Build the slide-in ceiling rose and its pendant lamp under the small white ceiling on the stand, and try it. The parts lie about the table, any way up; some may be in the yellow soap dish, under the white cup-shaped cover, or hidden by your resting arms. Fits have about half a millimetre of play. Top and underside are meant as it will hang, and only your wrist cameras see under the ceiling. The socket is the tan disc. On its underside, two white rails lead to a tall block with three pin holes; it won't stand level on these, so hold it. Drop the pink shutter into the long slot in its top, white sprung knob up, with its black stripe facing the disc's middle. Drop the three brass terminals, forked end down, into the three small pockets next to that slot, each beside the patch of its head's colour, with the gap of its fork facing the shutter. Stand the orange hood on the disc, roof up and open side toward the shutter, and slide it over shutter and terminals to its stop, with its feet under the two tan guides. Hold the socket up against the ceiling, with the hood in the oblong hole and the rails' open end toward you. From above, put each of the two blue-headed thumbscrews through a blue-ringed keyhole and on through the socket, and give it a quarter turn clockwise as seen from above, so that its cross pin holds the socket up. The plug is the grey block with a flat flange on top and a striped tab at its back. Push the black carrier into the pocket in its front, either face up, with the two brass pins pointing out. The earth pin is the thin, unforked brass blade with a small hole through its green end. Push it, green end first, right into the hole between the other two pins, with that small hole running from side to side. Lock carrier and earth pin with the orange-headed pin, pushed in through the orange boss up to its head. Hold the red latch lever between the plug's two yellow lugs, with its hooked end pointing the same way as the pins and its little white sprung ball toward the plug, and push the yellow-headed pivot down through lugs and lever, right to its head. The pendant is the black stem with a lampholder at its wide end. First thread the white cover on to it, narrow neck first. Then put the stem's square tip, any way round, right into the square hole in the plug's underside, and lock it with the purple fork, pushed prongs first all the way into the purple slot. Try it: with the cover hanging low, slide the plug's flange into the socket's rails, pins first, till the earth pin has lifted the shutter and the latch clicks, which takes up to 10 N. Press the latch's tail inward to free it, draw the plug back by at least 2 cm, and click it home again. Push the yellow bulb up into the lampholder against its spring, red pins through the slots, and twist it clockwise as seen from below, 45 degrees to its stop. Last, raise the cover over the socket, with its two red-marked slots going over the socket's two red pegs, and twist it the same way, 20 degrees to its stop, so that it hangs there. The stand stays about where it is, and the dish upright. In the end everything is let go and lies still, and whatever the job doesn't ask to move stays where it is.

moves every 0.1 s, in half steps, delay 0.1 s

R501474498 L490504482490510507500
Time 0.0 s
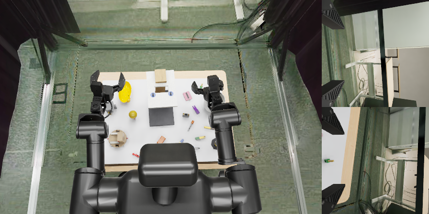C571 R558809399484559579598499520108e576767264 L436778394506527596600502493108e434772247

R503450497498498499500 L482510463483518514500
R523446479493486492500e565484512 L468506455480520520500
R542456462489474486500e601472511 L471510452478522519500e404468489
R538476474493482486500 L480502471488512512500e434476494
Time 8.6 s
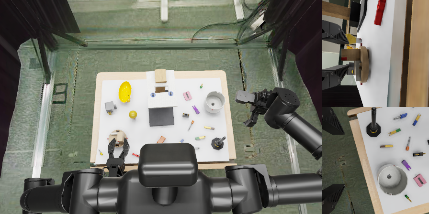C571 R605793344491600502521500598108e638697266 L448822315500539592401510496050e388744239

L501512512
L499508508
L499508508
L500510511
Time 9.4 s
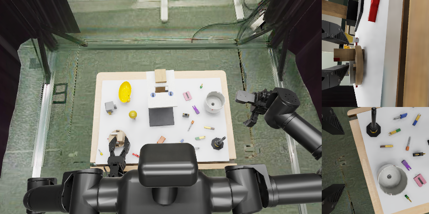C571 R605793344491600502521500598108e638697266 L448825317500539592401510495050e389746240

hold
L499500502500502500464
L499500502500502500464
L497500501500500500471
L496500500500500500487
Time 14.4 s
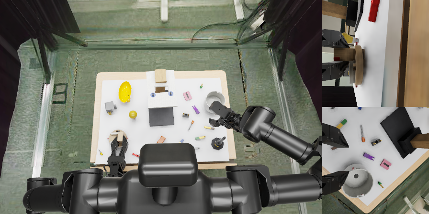C571 R569802345479590539559480578057e635712267 L449825318500539592401510496028e389746240

R427526522506520511500
R452520513501512507500
R455522521500514509500
R455526537501520507500
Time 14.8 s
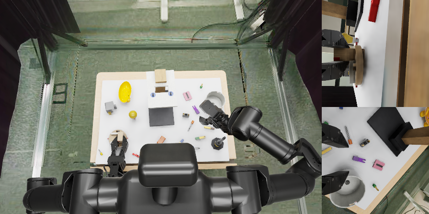C571 R558806349479587544569481570057e628729269 L449825318500539592401510496028e389746240

R442532535500522511500
R460520526500514509500
R470522532499514508500
R471526550498520510500
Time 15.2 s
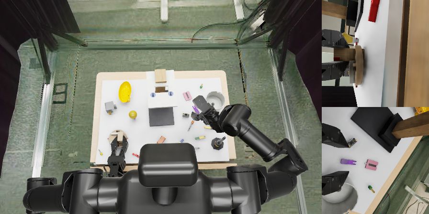C571 R549811355480586547578485561057e618742272 L449825318500539592401510496028e389746240

R462530560497524512500
R477520540497516507500
R485518544497514507500
R490520555496516509500
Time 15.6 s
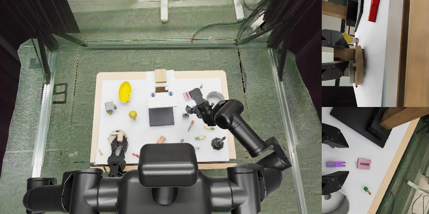C571 R544816365480586547586492551057e608749276 L449825318500539592401510496028e389746240

R488520556496516509500
R492516547497514507500
R494510528498510505500
R498514519498506504500
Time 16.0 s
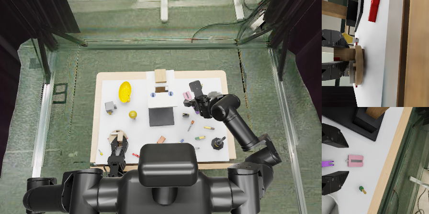C571 R542820374480586547591498542057e601752281 L449825318500539592401510496028e389746240

R501518518
R501518513
R498516510497502501500
R498514510
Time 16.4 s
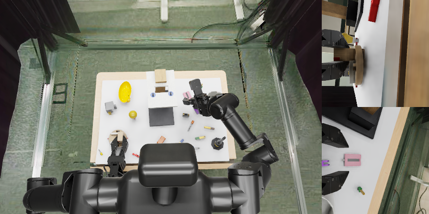C571 R541823377480586547591499541057e599752282 L449825318500539592401510496028e389746240

R500512511
R499514508500502500500
R500514509
R500508504
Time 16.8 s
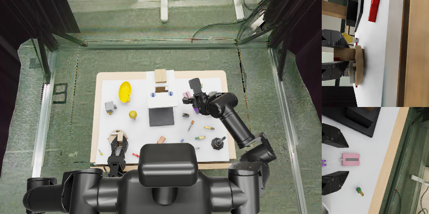C571 R541825378480586546592500540057e597753284 L449825318500539592401510496028e389746240

hold
hold
hold
R500512504
R499524508499502502500
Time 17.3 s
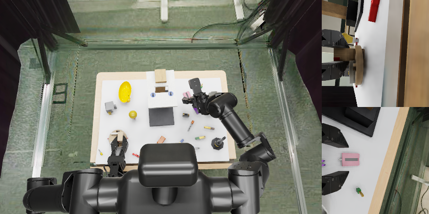C571 R541826379480586546592500539057e597753284 L449825318500539592401510496028e389746240

R497530507
R498526505
R498518504
R498514504
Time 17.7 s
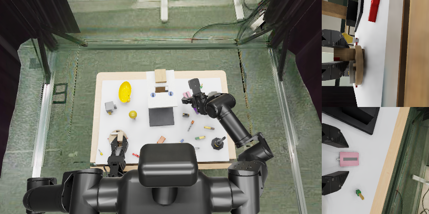C571 R540831380480586546592501539057e595753285 L449825318500539592401510496028e389746240

R498514504
R497512501
R497514501
R498514504
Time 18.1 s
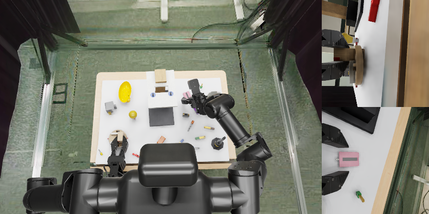C571 R540833381480586546592501539057e594754285 L449825318500539592401510496028e389746240

R498512504
R499506502
hold
hold
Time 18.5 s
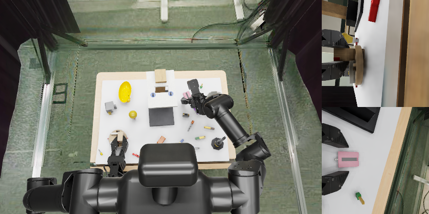C571 R540835382480586546592501539057e593754285 L449825318500539592401510496028e389746240

hold
R500502500500502500469
R500502500500502500469
R500500500500500500476
R501502498500500500489
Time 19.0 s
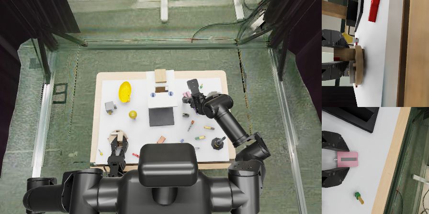C571 R540835382480586547592501538039e593754285 L449825318500539592401510496028e389745240

R502502496500500500489
R503502497500500500489
hold
R503502497
R503502497
R503502497
R503502499
R503502499
R503502499
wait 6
R501474498501498498490 L500474500499500497490
R502448496503496497490 L500448500500500496490
R495442498515486496490 L509448504496496480490
R492454490524476491490 L519462506493494466490
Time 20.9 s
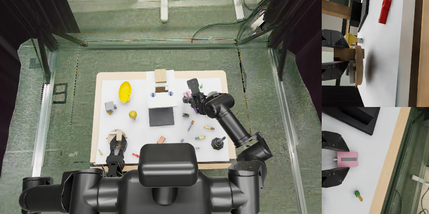C571 R540829381480585548591498541039e596753284 L448820317501541591401513495028e386742240

R488474477525472487490 L524472506493496462490
R483480475525470489490 L520480505493496462490
R483484475523470488490 L520482505491494461490
R487484475524470487490 L522482505491494461490
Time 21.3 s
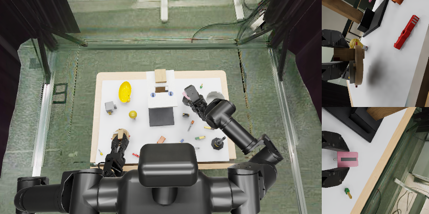C571 R538823379477577559582482555039e604750279 L452815318509545589408538489028e384738240

R485482476522470486490 L524482506493494462490
R484484473523472484490 L523482504495496463490
R482480477523472484490 L523482504495496463490
R481482474522470486490 L523482504493496462490
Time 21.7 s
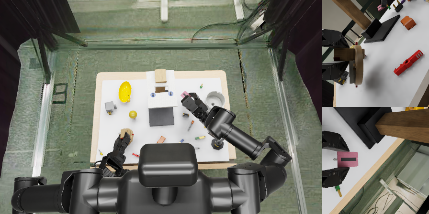C571 R536819375473569567566463565039e611746276 L456813319518546587423561483028e382736240

R482480477522470486490 L524482504494496460490
R482478477521472483490 L524480504494494460490
R481476478521472483490 L524480504493494462490
R478474481523470484490 L525478507496496461490
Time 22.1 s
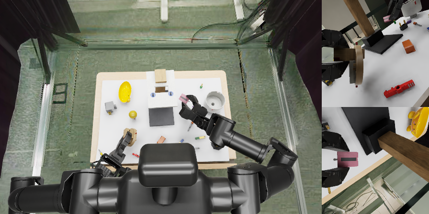C571 R533816370466562571547446570039e616742275 L460810319527545585444579476028e381733240

R480476480521470483490 L525478507496496461490
R479476479521472483490 L525480507495496463490
R480472480523472484490 L525478507496498461490
R477474478521472483490 L525478507496498461490
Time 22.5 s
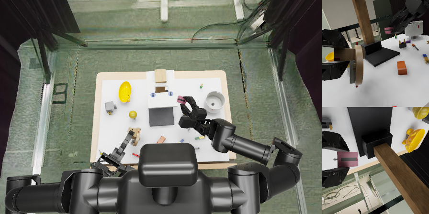C571 R530811367459555573525430567039e620738275 L465808320537541584469590470028e379730240

R479474479521472483490 L523480508497496463490
R476470480520470485490 L525480507496496461490
R479472479521472483490 L523484508496496461490
R480470482521472483490 L520482509497496463490
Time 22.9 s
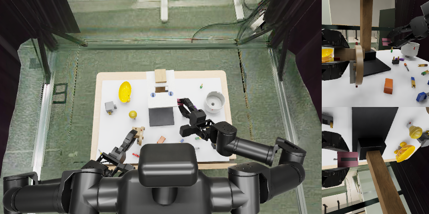C571 R526806362451550572502419558039e623734275 L469805320545533583496594465028e378729241

R475470478521472483490 L523484508495496463490
R478468481523472484490 L525484507496496461490
R475470478522472486490 L525484507496496461490
R476470480523472484490 L524486506494496460490
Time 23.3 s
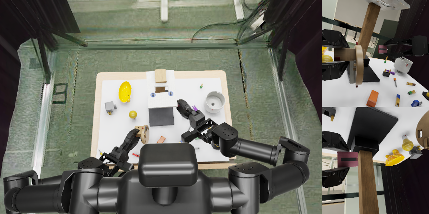C571 R522801358443545568481412543039e625731275 L473803321550524583522590461028e379730241

R474468479523472484490 L523486508495496458490
R474468479522472486490 L522486510496496461490
R476468480524472487490 L520486509496496461490
R476468480524474485490 L520486509496496461490
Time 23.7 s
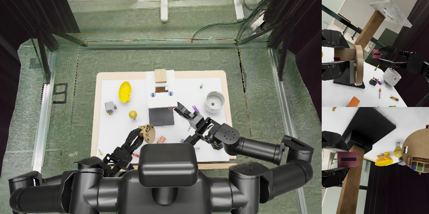C571 R517795353434541563464409522039e627727276 L478801321554513583547578458028e382735241

R475468478524474485490 L520488509496494461490
R471466476525472487490 L520488509496494461490
R475468478525474487490 L521488507494496460490
R475468478526476486490 L518488508494496460490
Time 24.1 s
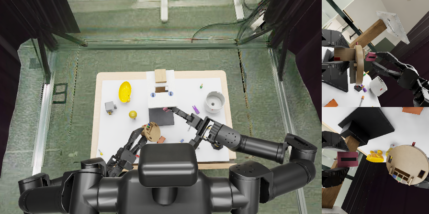C571 R512790348427538556453412498039e628725276 L481799322553502585567560456028e387743240

R473468477526476486490 L516490507495494458490
R473468477528474486490 L517492506495494458490
R475470478528474486490 L517494506494496460490
R476470476528476486490 L517492506496496461490
